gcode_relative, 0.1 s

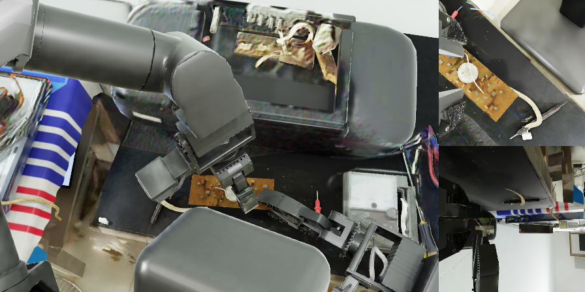R 294 -32 78, 34 93 -15, 6 14 99, 3. L 300 25 107, -5 -15 -99, 74 66 -14, 46. Camera 42 8 1016, 34 6 -94, 17 -99 0

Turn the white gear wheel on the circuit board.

T1 G91 G1 X0.0 Y0.0 Z0.0 A0.0 B0.0 C0.0 S0.0
T2 G91 G1 X-0.8 Y-0.6 Z-3.1 A0.0 B0.1 C0.3 S44.8
